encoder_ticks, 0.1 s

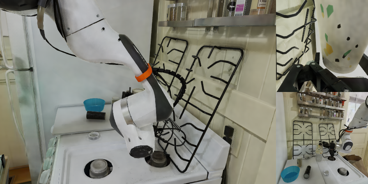R joints -6 31 -4 -123 111 84 -153, 626 155 205, 42 88 22, -90 43 2, 73. Camera 255 -537 460, 44 84 -32, 89 -45 5
1977,2397,2004,647,3306,2999,306,73

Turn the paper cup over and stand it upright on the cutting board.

1995,2416,1987,655,3319,2986,286,73
